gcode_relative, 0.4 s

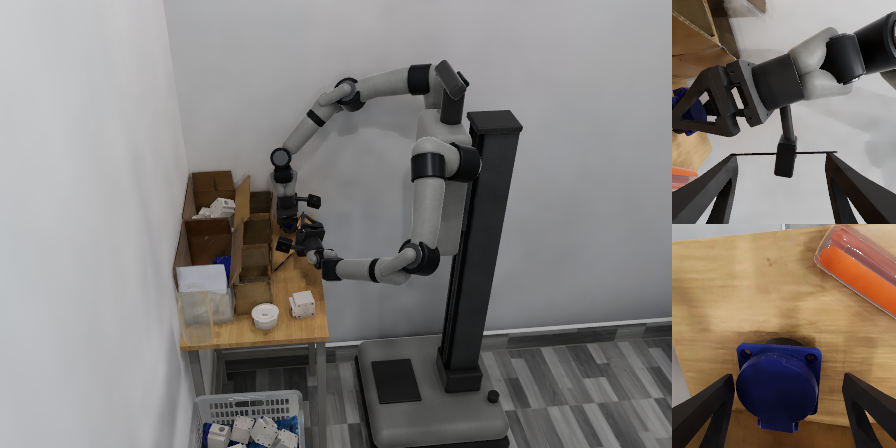R 432 -196 40, -8 -17 -98, 8 98 -17, 66. L 398 -55 130, 23 -96 15, -26 9 96, 56. Camera 489 1576 1247, -10 -82 -56, -99 12 0

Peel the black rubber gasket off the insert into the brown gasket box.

T1 G91 G1 X-6.4 Y49.9 Z69.6 A5.1 B7.6 C-8.3 S67.6
T2 G91 G1 X0.0 Y0.0 Z0.0 A0.0 B0.0 C0.0 S53.2
